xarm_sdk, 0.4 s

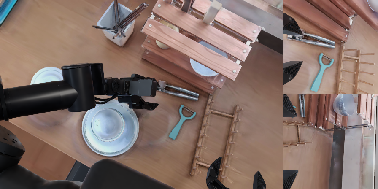R 271 -230 267, 81 11 -57, 15 -99 1, 103. L 349 73 93, 31 -52 -79, -90 -42 -8, 56. Camera 164 22 1275, 14 8 -99, 49 -87 0
right.set_servo_cartesian([270.6, -230.2, 267.0, 178.9, -55.0, 9.3])
right.set_gripper_position(850)
left.set_servo_cartesian([348.7, 73.1, 93.4, -174.4, -37.3, -68.4])
left.set_gripper_position(460)

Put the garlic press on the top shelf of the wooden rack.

left.set_servo_cartesian([372.1, 59.8, 79.9, -171.6, -36.7, -77.2])
left.set_gripper_position(462)
